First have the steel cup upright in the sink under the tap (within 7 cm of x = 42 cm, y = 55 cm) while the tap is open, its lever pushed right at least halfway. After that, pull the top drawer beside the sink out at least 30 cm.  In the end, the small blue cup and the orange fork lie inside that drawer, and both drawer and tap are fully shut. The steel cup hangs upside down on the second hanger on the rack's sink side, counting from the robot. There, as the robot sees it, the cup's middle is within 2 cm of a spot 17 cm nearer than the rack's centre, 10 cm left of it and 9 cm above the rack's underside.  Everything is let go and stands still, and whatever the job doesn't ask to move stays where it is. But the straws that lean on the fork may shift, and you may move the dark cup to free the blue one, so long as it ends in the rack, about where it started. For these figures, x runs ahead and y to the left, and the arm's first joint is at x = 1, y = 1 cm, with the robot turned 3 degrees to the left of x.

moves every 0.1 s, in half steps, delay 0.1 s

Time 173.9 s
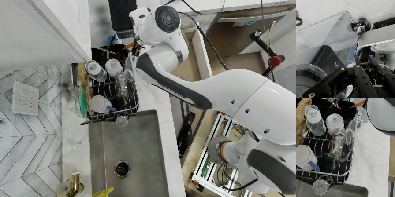C578 R488651353467587536469526408020e588583241

R593440484499498493490
R599442489499498493490
R606444492499500493490
R631460507496504494490
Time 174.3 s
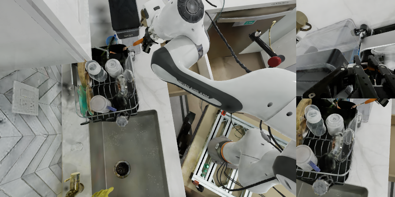C578 R500642351467588535470525408020e599579238

R651474519495510493490
R664512539486528493490
R668544552479544494490
R663570563473558496490
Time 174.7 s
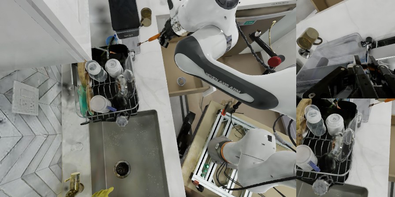C578 R519640355469589534463521410020e608578236

R655582570470566497490
R641590572470570497490
R626594576470570498490
R598608577474564498490
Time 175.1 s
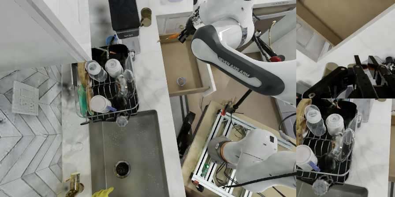C578 R543651363479593529437509423020e609578238

R576618580479560498490
R543634584484554496490
R518644589491548496490
R496656594498542495490
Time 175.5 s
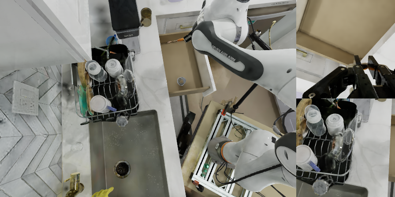C578 R555673371484596522417499445020e599582247

R483666597500538496490
R477672596502536496490
R474674597502534496490
R478668590502532496490
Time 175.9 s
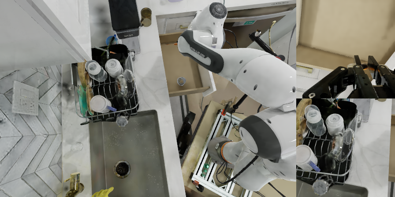C578 R553698379488596523409498460020e585591257

R482660582502530496490
R497634552502522496490
R508610524503514499490
R518588500502510501490
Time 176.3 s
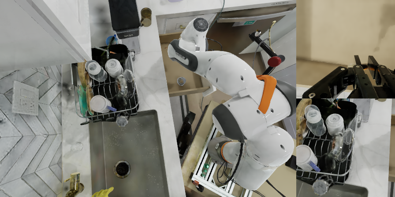C578 R552718384492597525405500469020e576601266

R526574484501506503490
R527570478
R526570475
R524570478
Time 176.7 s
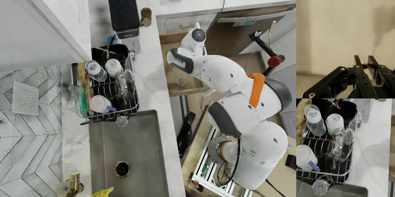C578 R555731380493597525404500473019e575605269

R522572482
R519572485
R519572489
R515566496
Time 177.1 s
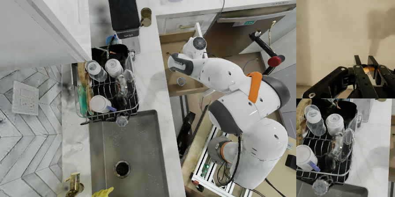C578 R558739376492596526404500472019e575606271

R511560501
R509554504
R508554506
R505542507
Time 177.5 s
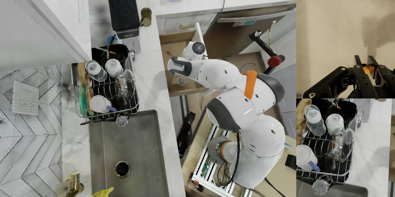C578 R559745375492596526404500472018e575608273

R505532509
R503524513
R503520513
R503520513
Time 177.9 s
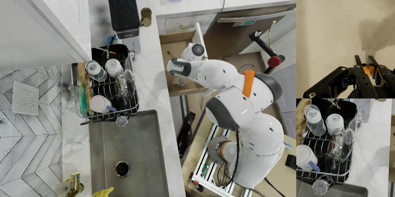C578 R559747374493596526404500472018e575610275

R503518513
R501514512
R497510510
R495502506
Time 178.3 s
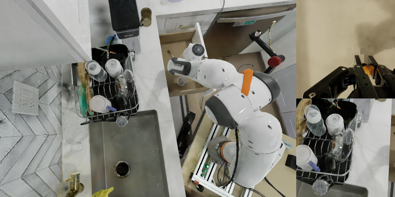C578 R560749376493596525404500472018e575611276

R495498502
R496494500
R498494499
R499494497
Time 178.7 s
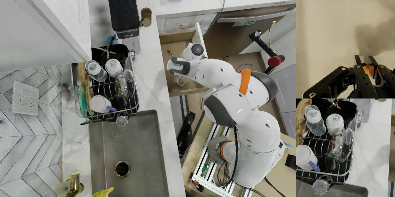C578 R559750376492596526404500472018e575612277

R499494497
R499494497
R499494497
R499494497
R500494496
R500496496
R500496496
R500496496
R502496496
R502498496
R504500497
R504500496
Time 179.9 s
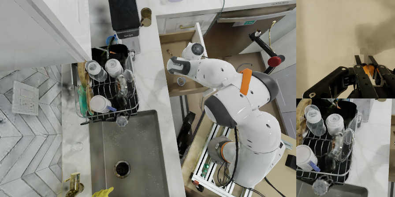C578 R559749376492596525404499472018e575612276

R504500496
R504500497501500498514
R504498497501500498513
R503498499501500498513
R503496499501500498506
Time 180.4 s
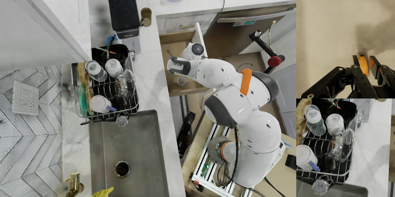C578 R559749376492596525404499472028e575611276

R501458498
R500420500
R510390494494490495500
R522374486485482490500
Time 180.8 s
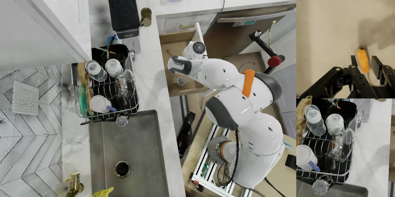C578 R560744377493596526404500471031e576608274

R546374478472468484500
R569380474466458479500
R585392482464448473500
R591400496463442471500
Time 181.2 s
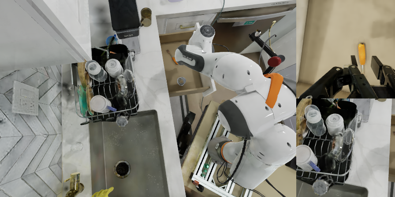C578 R568723372497600508412501452031e582598267

R603422517469438469494
R611440537474436467494
R628466561479432465486
R640486578485430463491
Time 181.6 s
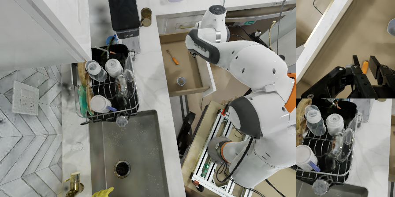C578 R582711372508600494429501429024e588596268

R651508597487428462484
R657520607490426462491
R643538604493432470486
R625550600495438479493
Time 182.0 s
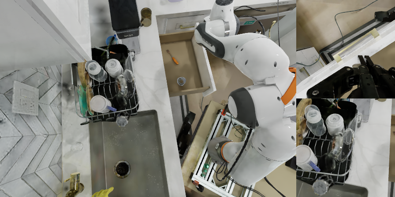C578 R605709381524597493459504409006e590600274

R572582580501456503495
R530608562505472521500
R489602544506486528500
R466584532506492528500
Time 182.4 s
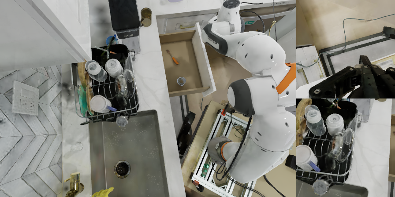C578 R617719388523597496479501402000e594605281

R451552527505496521500
R442528523507496517500
R438514521506496514500
R439508519507496512500
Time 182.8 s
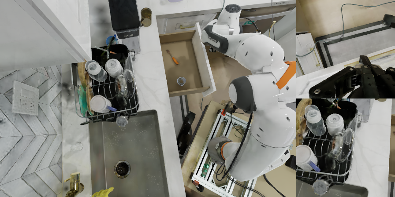C578 R612726389512599497481499402000e597608284

R441506515507498512500
R442502514507498512500
R437502511506498514500
R425504507505498516500
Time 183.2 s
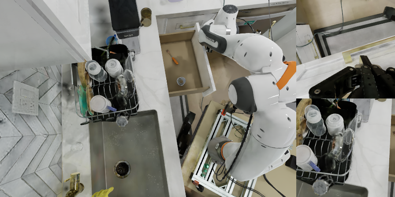C578 R605727389508600497483498402000e596607283

R402504505506498523500
R386502501506498528500
R369502500506496532500
R360502498507496535500
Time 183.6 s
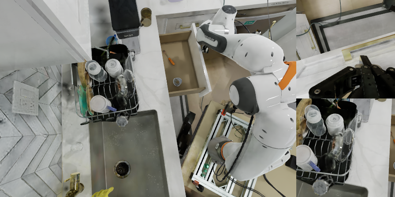C578 R596727387499600497484497401000e597607283

R353502499508496538500
R350502497509496540500
R351502495509496540500
R353502494509496540500
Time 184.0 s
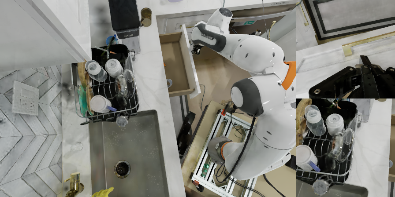C578 R575727385479598497488495401000e597606282

R358502494510496538500
R360500495510496538500
R362500494508496538500
R362502494507496539500
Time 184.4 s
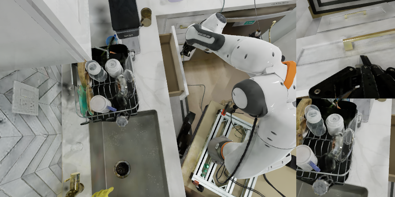C578 R557727383464593499492496400000e597606282

R362504494506498538500
R361510496506498538500
R382512500505500531500
R400514504504500524500
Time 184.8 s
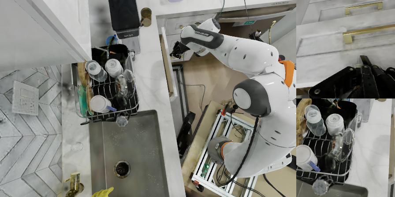C578 R537726379446584499496497400000e597607283

R422514508502502519500
R437514515504502515500
R444514519503504513500
R447516521503504513500
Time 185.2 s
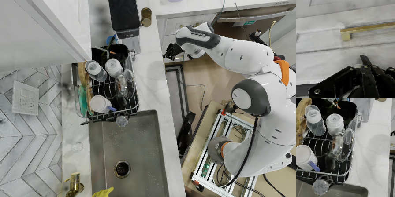C578 R527726377440580499498497400000e597608284

R458516522502504510500
R466514523503504508500
R475514523504504506500
R481514524502506505500
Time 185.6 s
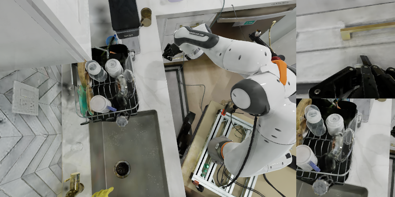C578 R524726376438579499498497400000e596609285

R483514525502506505500
R483514525502506505500
R485514522503504504500
R488512516
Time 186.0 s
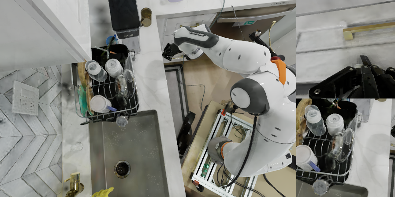C578 R524727378437578500496497400000e596610286

R488508510
R489504504
R489500499
R490500497
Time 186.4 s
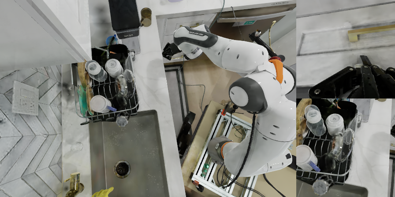C578 R523728380437577501495498400000e596612287

R490498497
R490498497
R515468496500500500526
R542438496500500500526
R567408495499498502540
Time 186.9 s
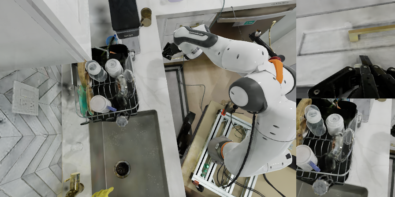C578 R524727381436577502495499400012e598611286

R589388486497498501540
R584412479496498498532
R569446469496498496522
R548480461495498493513
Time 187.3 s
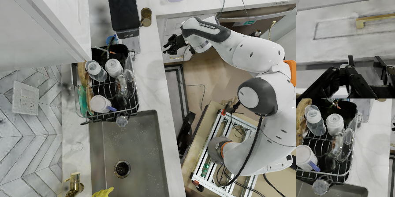C578 R530713385434575504494500400049e601606284

R534500459494496490500
R530506461493496492500
R530502466495496493500
R531498473497498492500
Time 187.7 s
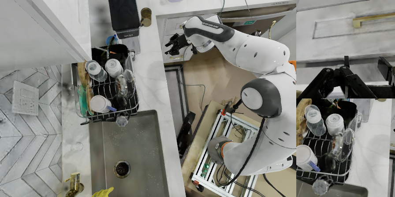C578 R532713382434575502495498400052e602604282

R526496479497498492500
R515496487
R505498494
hold
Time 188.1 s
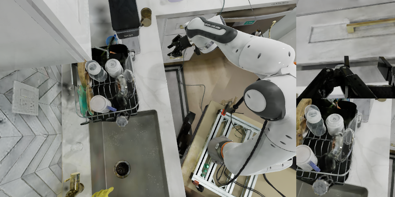C578 R535712379436577501497498400052e602602280

R496504503
R496504504
R497504505
R499504506
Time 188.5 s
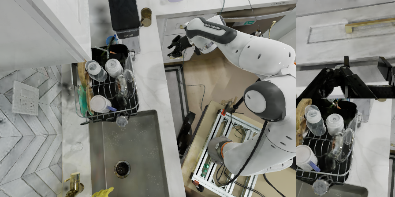C578 R535712378437578500496497400052e602601279

R499504506
R499502506
R497502505
R497502505
R497502505
R497502505
R497502505
R496502507
R497500505
R497500505
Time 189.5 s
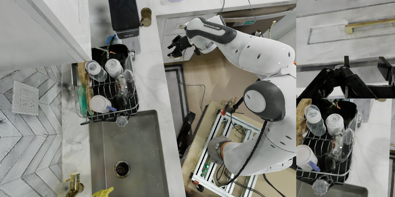C578 R535713379437578500496497400052e602601280

hold
hold
hold
hold
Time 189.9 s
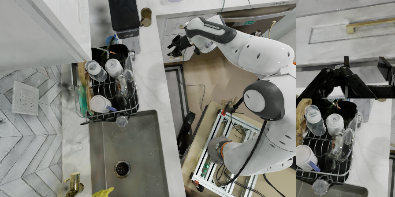C578 R535713379437577501496497400052e602602280

hold
hold
hold
hold
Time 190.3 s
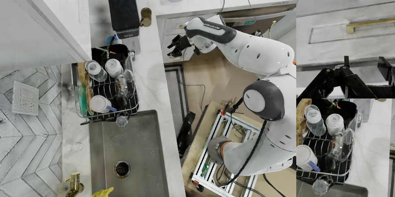C578 R535713379437577501496497400052e602602280

hold
hold
hold
hold
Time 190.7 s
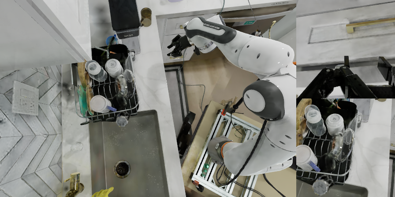C578 R535713379437577500496497400052e602602280

hold
hold
hold
hold
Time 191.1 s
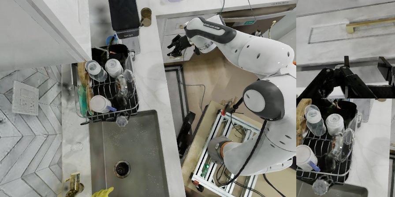C578 R535713379437577500496497400052e602602280

done
